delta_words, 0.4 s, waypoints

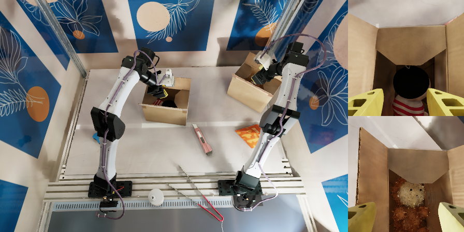R 402 752 672, -37 77 52, 64 -19 74, 60. L -47 762 577, 60 80 6, -9 14 -99, 40. Camera 998, -1 87 50, 100 1 0

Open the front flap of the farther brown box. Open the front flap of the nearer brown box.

R right 30 down 15 away 19 tipaway 2 tipright 5 close 21 L left 4 down 11 away 19 tipaway 1 cw 1 tipleft 2 close 1
